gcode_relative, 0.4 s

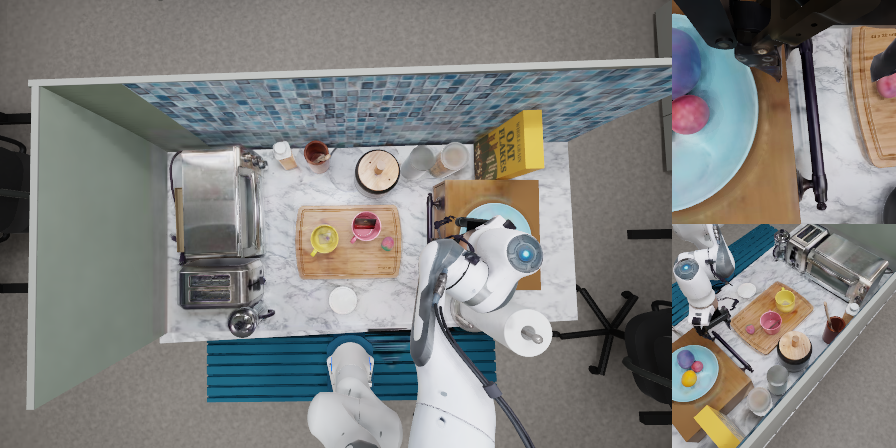R 469 -314 213, 2 -3 -100, 12 99 -3, 80. Camera 509 24 1061, 4 2 -100, -3 -100 -2

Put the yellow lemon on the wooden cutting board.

G91 G1 X13.0 Y-104.2 Z13.5 A0.1 B-0.4 C-23.4 S80.6
